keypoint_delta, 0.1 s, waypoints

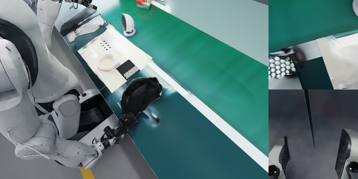R -213 793 89, 69 37 62, 65 6 -75, 54. L -345 431 891, 76 58 30, 38 -1 -93, 121. Camera 625, -15 89 43, 99 16 0

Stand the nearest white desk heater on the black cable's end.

R495488493495494507506486504
